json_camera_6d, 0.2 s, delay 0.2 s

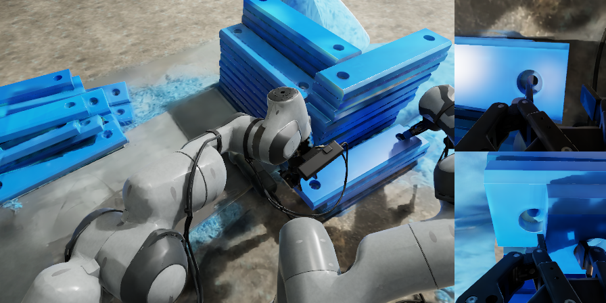R 643 -61 1157, -19 33 92, -86 40 -32, 34. L 237 90 968, 32 65 68, -81 57 -16, 55. Camera 939, 0 -65 -76
{"right": {"position": [0.643, -0.061, 1.157], "rotation": [0.475, 0.856, -0.205, -0.858, 0.399, -0.323], "gripper": 0.034}, "left": {"position": [0.237, 0.090, 0.968], "rotation": [0.496, 0.499, -0.711, -0.805, 0.570, -0.162], "gripper": 0.055}}

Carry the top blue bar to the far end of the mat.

{"right": {"position": [0.639, -0.064, 1.154], "rotation": [0.475, 0.856, -0.205, -0.857, 0.398, -0.328], "gripper": 0.000}, "left": {"position": [0.237, 0.090, 0.968], "rotation": [0.496, 0.499, -0.711, -0.805, 0.571, -0.161], "gripper": 0.055}}
